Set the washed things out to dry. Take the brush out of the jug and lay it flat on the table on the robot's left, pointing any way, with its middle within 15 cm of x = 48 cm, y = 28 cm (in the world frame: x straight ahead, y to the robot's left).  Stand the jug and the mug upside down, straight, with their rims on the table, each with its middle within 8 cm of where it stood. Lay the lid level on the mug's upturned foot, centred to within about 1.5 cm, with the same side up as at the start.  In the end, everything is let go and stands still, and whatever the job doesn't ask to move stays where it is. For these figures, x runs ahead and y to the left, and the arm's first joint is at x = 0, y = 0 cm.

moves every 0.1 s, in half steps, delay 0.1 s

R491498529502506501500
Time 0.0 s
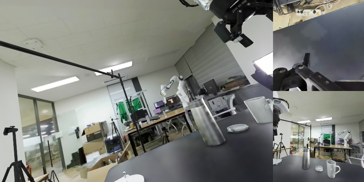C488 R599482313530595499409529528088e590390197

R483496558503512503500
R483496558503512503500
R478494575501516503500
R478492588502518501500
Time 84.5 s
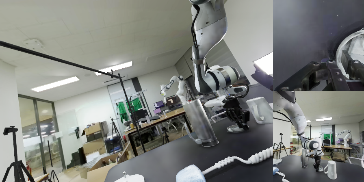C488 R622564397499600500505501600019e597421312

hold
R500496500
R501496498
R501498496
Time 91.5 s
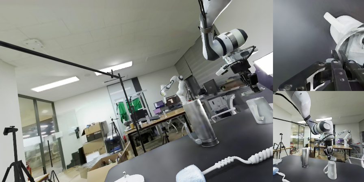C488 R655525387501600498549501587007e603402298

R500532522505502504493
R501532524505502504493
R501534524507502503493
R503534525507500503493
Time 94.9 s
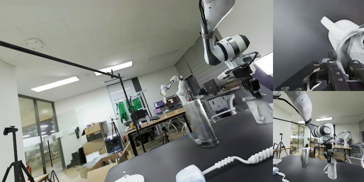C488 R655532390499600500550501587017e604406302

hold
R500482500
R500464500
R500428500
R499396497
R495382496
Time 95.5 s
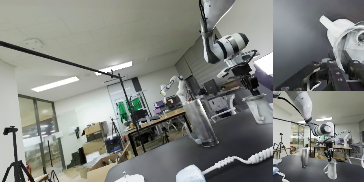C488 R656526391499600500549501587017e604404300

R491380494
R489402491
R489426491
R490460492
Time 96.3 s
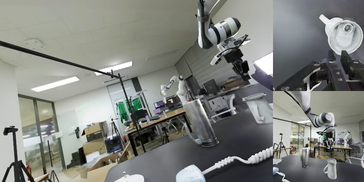C488 R656507390498600501548501588017e604397292

R495502496
R495502496
R497502497
R497502497
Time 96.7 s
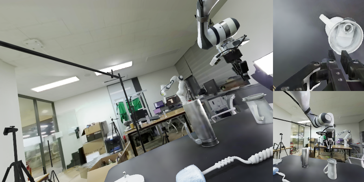C488 R655507390499600500549501587017e604397292

R501502498
hold
hold
hold
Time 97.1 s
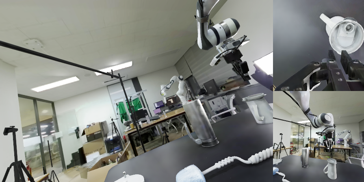C488 R656508390500600500550500587017e603397292

R498496499
hold
hold
hold
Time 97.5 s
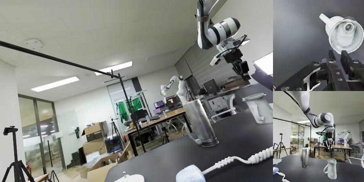C488 R656507390500600500550500587017e604396292

hold
hold
hold
hold
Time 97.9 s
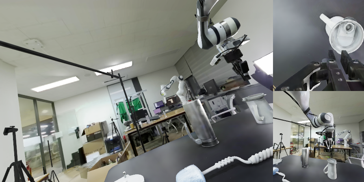C488 R655507390500600500550500587017e604396292

hold
hold
hold
hold
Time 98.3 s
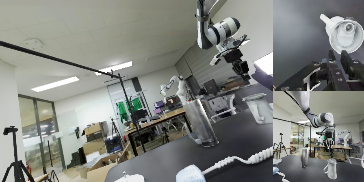C488 R655507390500600500550500587017e604396292

hold
hold
hold
hold
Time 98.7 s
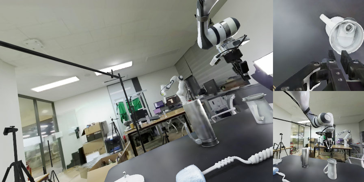C488 R655507390500600500550500587017e603396292

done
